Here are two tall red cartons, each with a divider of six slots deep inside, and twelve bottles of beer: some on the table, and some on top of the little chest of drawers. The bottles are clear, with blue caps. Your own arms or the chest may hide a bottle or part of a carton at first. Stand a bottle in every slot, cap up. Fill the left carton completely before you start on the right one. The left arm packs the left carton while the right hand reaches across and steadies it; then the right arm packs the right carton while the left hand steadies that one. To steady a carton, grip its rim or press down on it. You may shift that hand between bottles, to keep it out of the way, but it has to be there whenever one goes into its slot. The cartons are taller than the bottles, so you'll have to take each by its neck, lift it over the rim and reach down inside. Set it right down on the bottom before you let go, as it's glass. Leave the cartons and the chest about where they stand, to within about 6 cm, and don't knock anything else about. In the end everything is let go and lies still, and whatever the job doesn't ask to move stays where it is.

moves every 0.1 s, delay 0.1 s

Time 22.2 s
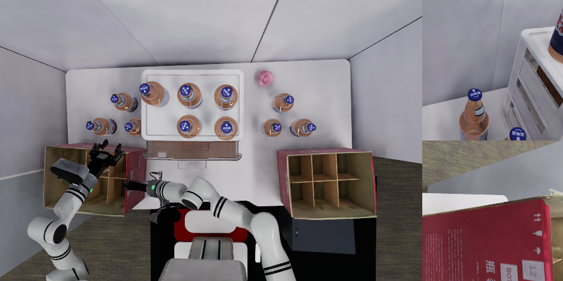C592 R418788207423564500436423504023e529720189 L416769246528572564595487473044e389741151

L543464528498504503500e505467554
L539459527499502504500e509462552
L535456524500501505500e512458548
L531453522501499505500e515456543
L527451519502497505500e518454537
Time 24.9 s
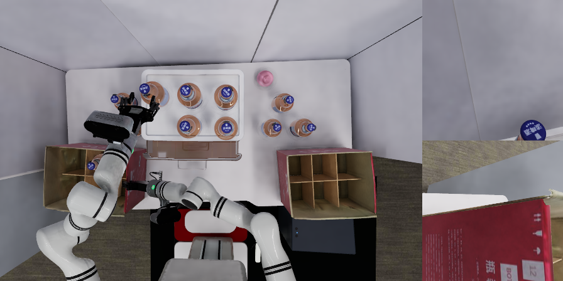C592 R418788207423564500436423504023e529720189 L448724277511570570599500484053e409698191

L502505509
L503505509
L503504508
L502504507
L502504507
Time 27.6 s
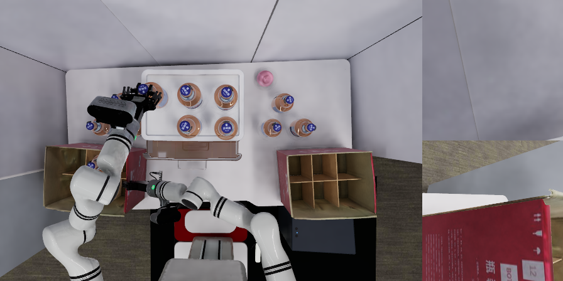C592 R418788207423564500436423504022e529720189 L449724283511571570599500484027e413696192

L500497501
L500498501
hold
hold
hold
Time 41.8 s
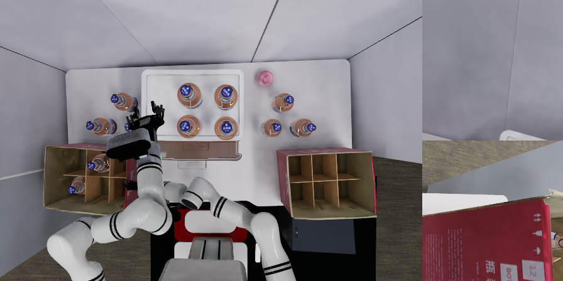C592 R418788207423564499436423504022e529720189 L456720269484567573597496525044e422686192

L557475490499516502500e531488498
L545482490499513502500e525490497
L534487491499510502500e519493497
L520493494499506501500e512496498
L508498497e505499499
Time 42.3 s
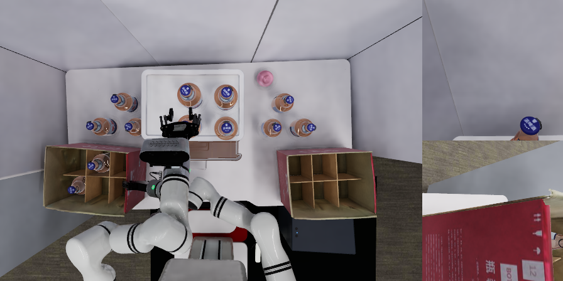C592 R418788207423564499436423504022e529720189 L477711265498567574600500503044e434681192

hold
hold
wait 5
L500504505500500500509
L500508509500500500509
L500511512500500500506
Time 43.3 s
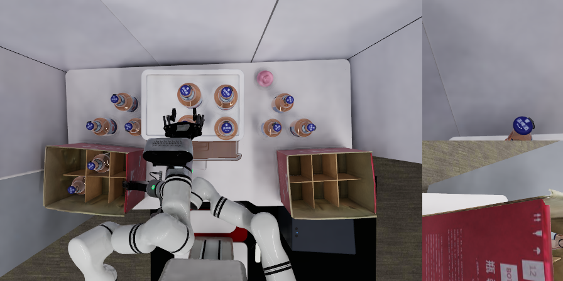C592 R418788207423564499436423504022e529720189 L477713267498567574600500503052e435682192

L499511512
L499511511
L499511511
L499511511
L499511512
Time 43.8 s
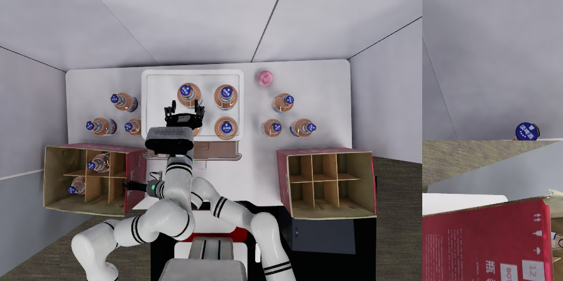C592 R418788207423564499436423504022e529720189 L477718272498567574600500503053e435685192

L499508509
L499508508
L499509509
L499511510
L500509509
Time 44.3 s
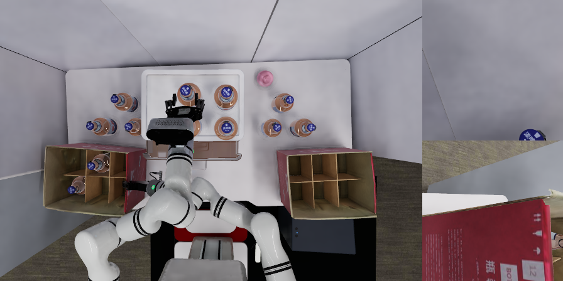C592 R418788207423564499436423504022e529720189 L477722277498567574600500503053e436687193

L500508508
L499507508
L499507507
L499506506
L499506506
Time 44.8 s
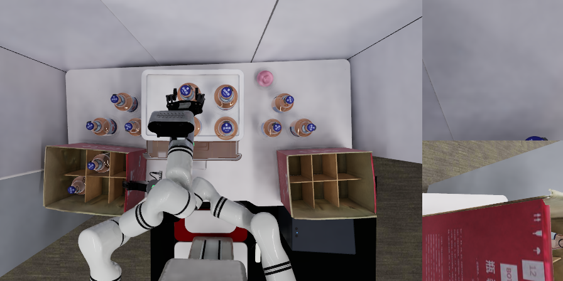C592 R418788207423564499436423504022e529720189 L477725280498567574600500503053e437688193

L499505505
L499504504500500501486
L499504504500500501486
L500503504500500500491
L501501502
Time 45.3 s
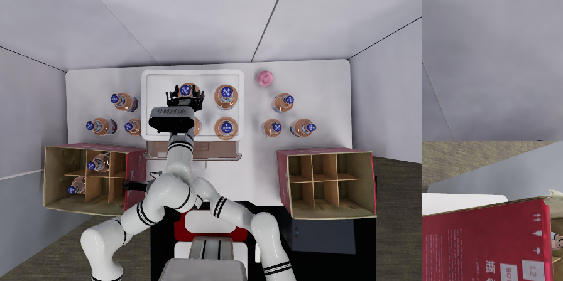C592 R418788207423564499436423504022e529720189 L476727283498568574600500503040e438689193

L501500501501500500460
L501500500501500500460
L500501500500500500473
L500501500500500500473
L500501500500500500473
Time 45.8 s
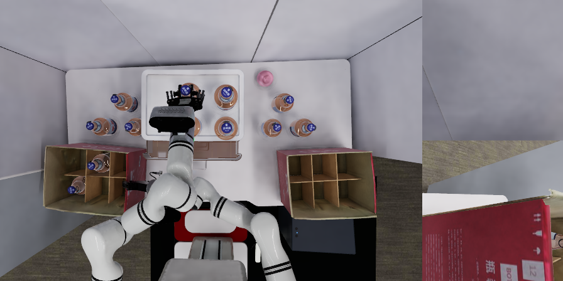C592 R418788207423564499436423504022e529720189 L477727283498567574600500503027e438689193

L500495500
L500489500
L500485500
L500486502
L501487504
L501489504
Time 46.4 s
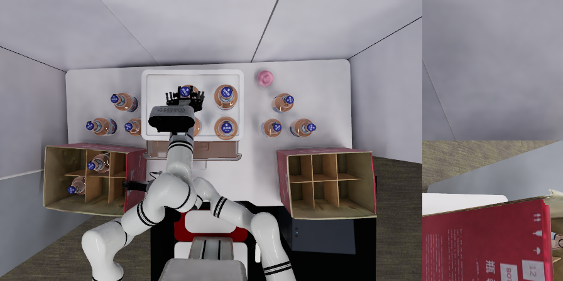C592 R418788207423564499436423504022e529720189 L476726282497569572600501503027e439687192

L501490504
L501490504
L501490504
L501491503
L500494502
L500497501
hold
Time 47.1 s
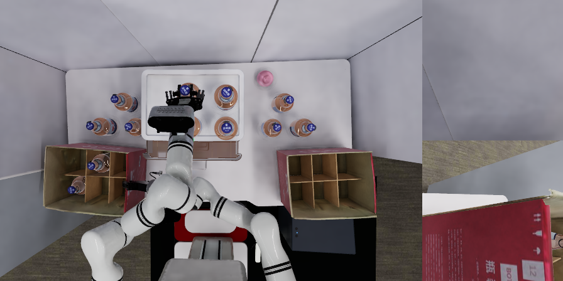C592 R418788207423564499436423504022e529720189 L477724282498568574600500503027e438687192

hold
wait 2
L495499501500499499490e497499500
L482495502500495497490e487497501
L461492503501490495490e474495502
L440491502501486494490e460494502
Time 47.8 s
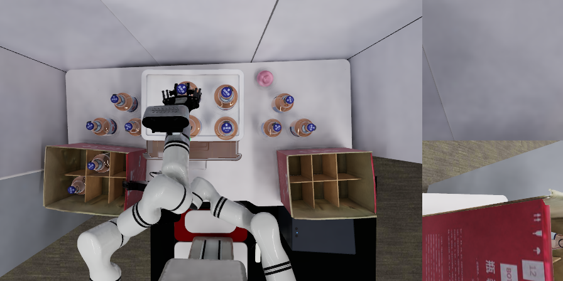C592 R418788207423564499436423504022e529720189 L471721283496566575599495509027e432685192

L421493497500482493490e449492498
L407497489500478494490e442490493
L396503479499476496490e438488486
L388509466498474498490e436487478
L384515452497472500490e438487470
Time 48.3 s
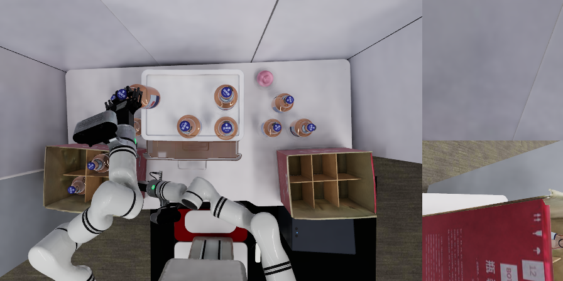C592 R418788207423564499436423504022e529720189 L425719275475567570588485546027e407680186

L385519440495472502490e444486464
L391520430494472504490e451485460
L401519423494473505490e461484459
L415516422494475506490e470484461
L432512428494479506490e479486466
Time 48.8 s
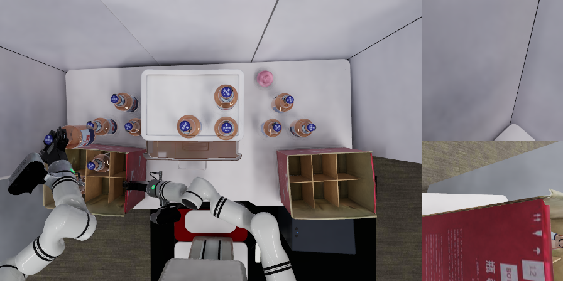C592 R418788207423564499436423504022e529720189 L375728241444568546558493581027e384673170

L450507442495484505490e486489474
L469504463496490503490e493494485
L486502483498495502490e498498495
L495501494
L497501496
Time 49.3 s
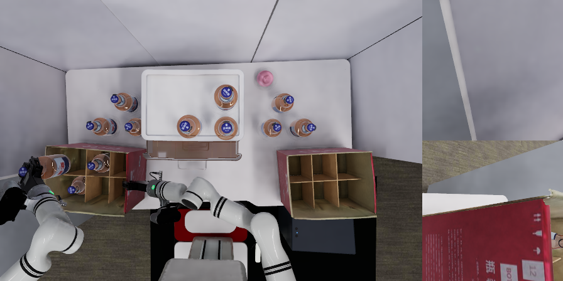C592 R418788207423564499436423504022e529720189 L363729226435567535546499589027e379669161

L497501496
L497501496
L496500496
L497500497
L498501498
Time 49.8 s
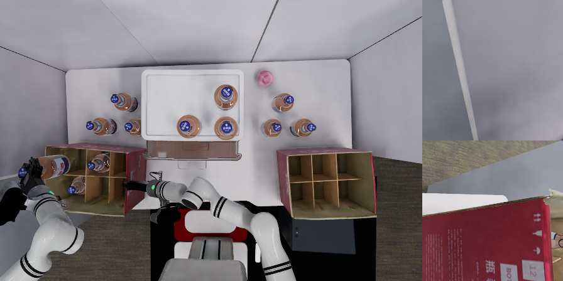C592 R418788207423564499436423504022e529720189 L362729225434567534545500589027e379669161

hold
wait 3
L500501500
L500503500
L500508500
L500513500
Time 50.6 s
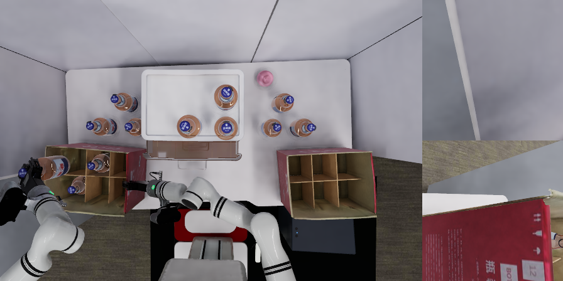C592 R418788207423564499436423504022e529720189 L362731225434567533545500589027e379670161

L501516500
L501516500
L501515501
L500515501
L500515500
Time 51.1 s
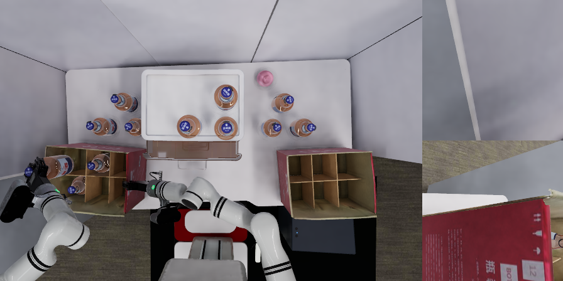C592 R418788207423564499436423504022e529720189 L362738225434567533545500589027e379673163

L500515500
L500511500
L500511500
L500513500
L501515500
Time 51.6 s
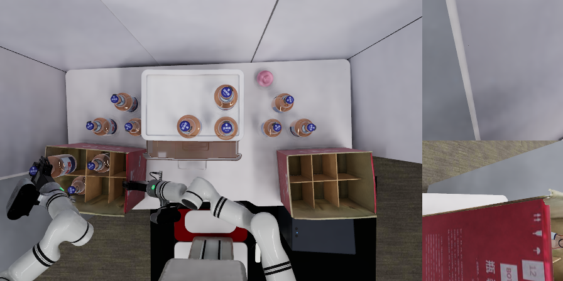C592 R418788207423564499436423504022e529720189 L362745225434567533545500589027e378677164

L501515500
L500515500
L500516500
L500516500
L500515500
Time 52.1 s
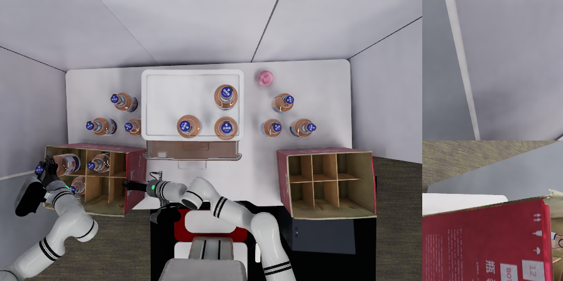C592 R418788207423564499436423504022e529720189 L362753225434567534545500589027e378681166

L500510499
L500511499
L500513500
L500516500
L500515500
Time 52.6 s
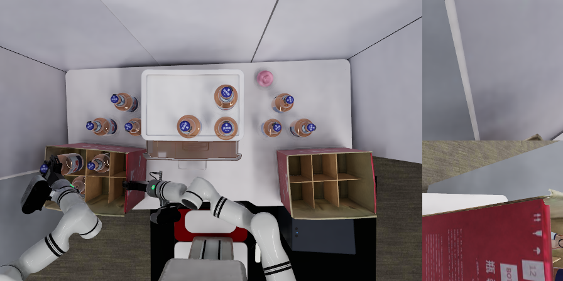C592 R418788207423564499436423504022e529720189 L362759225434567534545500589027e378685167

L500515499
L500515499
L499515499
L499515500
L499511499
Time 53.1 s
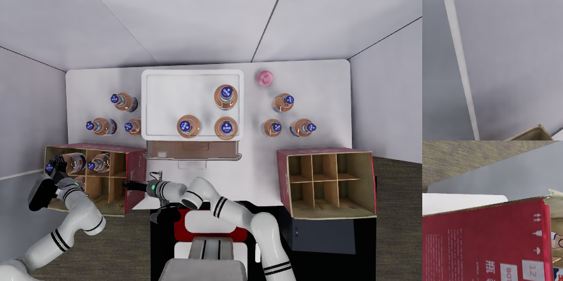C592 R418788207423564499436423504022e529720189 L362766225434567534545500589027e378690169

L500511499
L499513499
L500515499
L500515499
L499515500
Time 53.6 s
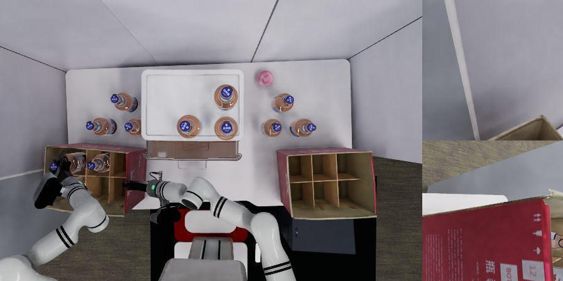C592 R418788207423564499436423504022e529720189 L362773225434567534545500589027e378694170

L499515499
L499515498
L499515499
L499511499
L500511499
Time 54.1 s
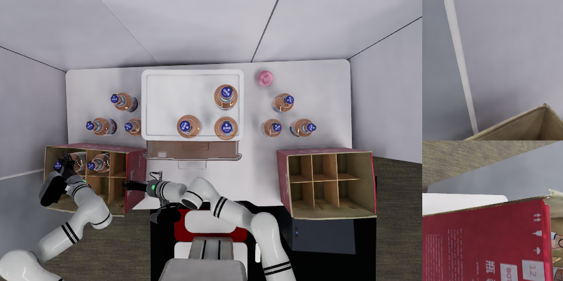C592 R418788207423564499436423504022e529720189 L362780225434567534546500589027e379699171

L499513499
L499516499
L499516498
L499515499
L499515499
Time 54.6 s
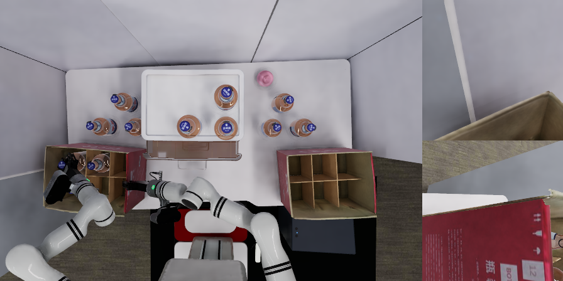C592 R418788207423564499436423504022e529720189 L362787225434567534546500589027e380704171

L499515499
L500515498
L500511498
L499511499
L498513499
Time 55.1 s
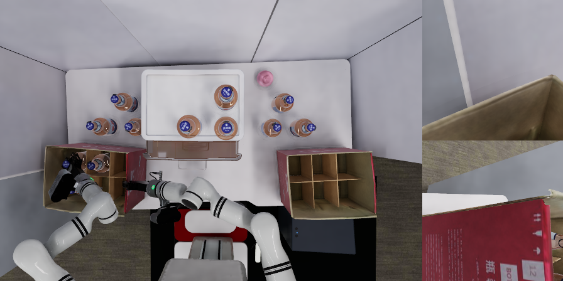C592 R418788207423564499436423504022e529720189 L362793225434567534546500589027e381709171

L499512498
L500511498
L499510499
L498508499
L499507498
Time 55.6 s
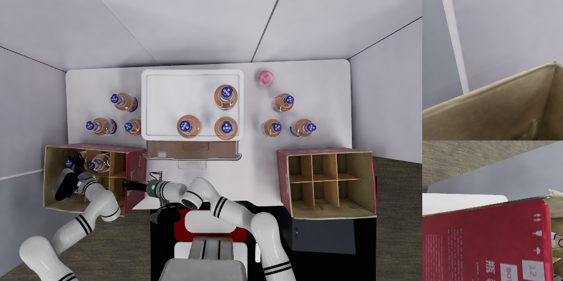C592 R418788207423564499436423504022e529720189 L362798226434567534546500589027e382712172

L499505498499499500518
L500504496499499500518
L501505495499499499516e499505497
L503506495e499505497
L503507494
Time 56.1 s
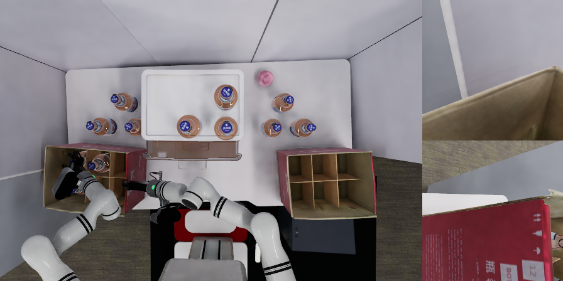C592 R418788207423564499436423504022e529720189 L361798226433565535545499589044e382713171

L503506494
L502504496
L501497497
L501490498
L499484499
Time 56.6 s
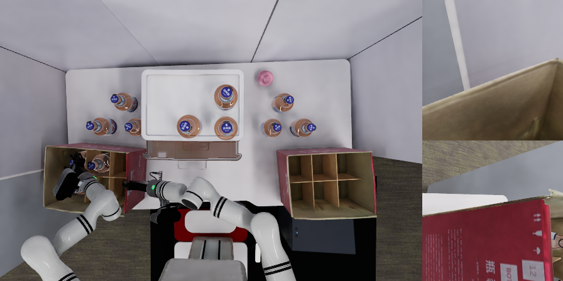C592 R418788207423564499436423504022e529720189 L362798225434567533545500589044e382713171

L499483501
L500483501
L500483501
L500483500
L499483501
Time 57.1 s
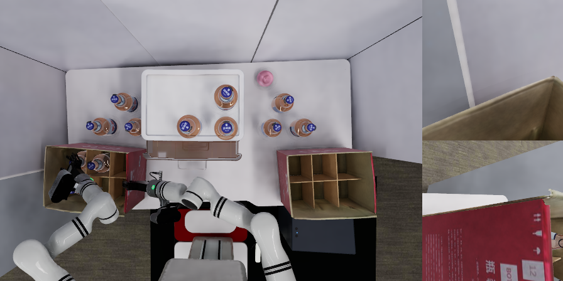C592 R418788207423564499436423504022e529720189 L363790224434567533545500589044e381708171

L499487501
L500488501
L501486501
L500483502
L500483501
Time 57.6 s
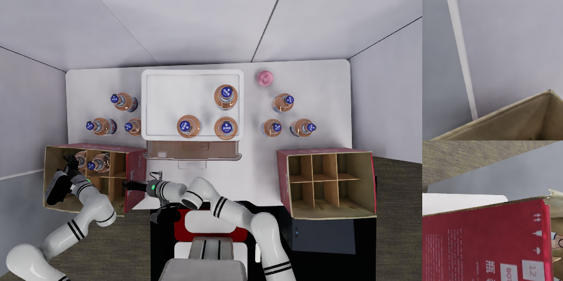C592 R418788207423564499436423504022e529720189 L363784224434567533545500589044e379704171

L500483501
L500485501
L500491501
L500496501
hold
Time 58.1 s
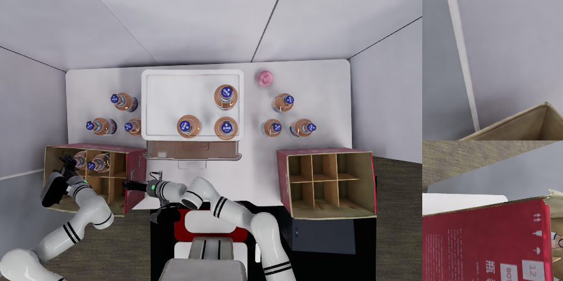C592 R418788207423564499436423504022e529720189 L363779224434567533545500590044e379700171

L500498501
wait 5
L501500503e501501501
L503499510499501500500e502503503
L508497519499502499500e505505505
L513497526499503497500e507507507
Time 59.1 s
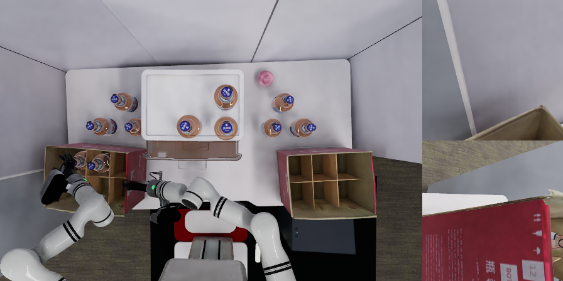C592 R418788207423564499436423504022e529720189 L363777228434567533546501589044e380701172

L517497530498503495500e509509509
L519498532497503494500e512511511
L522499532496503493500e514512512
L524502528495503491500e516513513
L527505525494504489500e516512512
